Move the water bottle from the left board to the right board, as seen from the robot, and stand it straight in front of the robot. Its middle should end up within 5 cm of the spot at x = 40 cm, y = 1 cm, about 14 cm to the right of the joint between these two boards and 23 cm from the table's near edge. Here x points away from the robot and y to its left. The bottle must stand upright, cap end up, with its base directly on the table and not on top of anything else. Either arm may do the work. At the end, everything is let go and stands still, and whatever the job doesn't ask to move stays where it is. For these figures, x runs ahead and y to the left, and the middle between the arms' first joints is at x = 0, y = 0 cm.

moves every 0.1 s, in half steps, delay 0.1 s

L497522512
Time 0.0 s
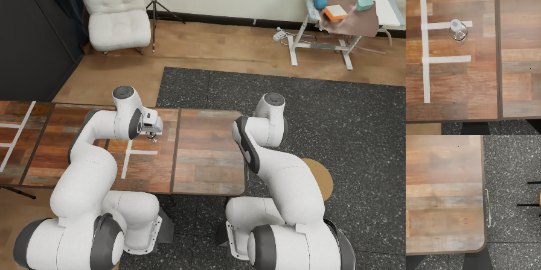C564 R564731359498600498600502491078e558642246 L440729366499600501600501493078e434642251

L492542525
L488568539
L485592546
L481606552
L482592542494500501500
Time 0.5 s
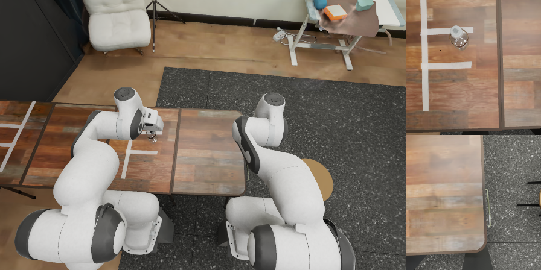C564 R564731359498600498600502491078e558642246 L439736371499600503600501493078e434640259

L480590544494500501500
L481588546
L477590555
L481574548
L479580550494502501500
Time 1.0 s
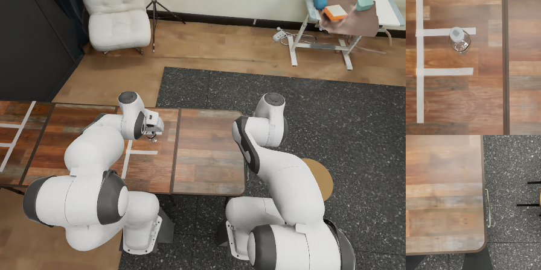C564 R564731359498600498600502491078e558642246 L437749377500600503600500495078e435636275

L479584554
L478592559
L481580550
L479584550
L479588554
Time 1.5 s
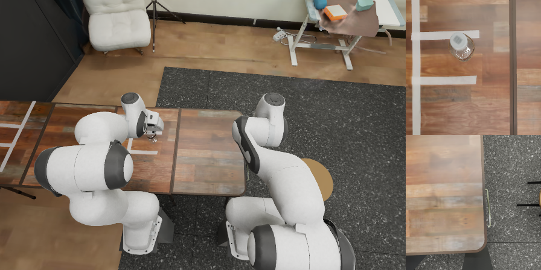C564 R564731359498600498600502491078e558642246 L435763386500600501600500495078e435637296

L478594559
L481582548
L481586550
L483584550
L483582550
